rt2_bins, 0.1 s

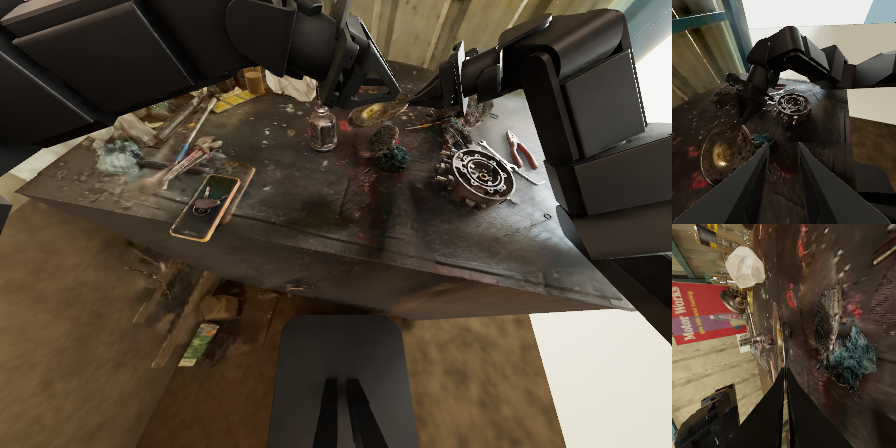R 642 -135 140, 36 75 -56, -22 -52 -83, 2. L 515 -44 225, 15 -90 -42, -99 -13 -8, 33. Base. Camera 219 26 352, 50 0 -86, 0 -100 0

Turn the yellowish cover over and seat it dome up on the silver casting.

0 124 127 136 127 117 139 255 128 128 128 128 128 128 168 128 128 128
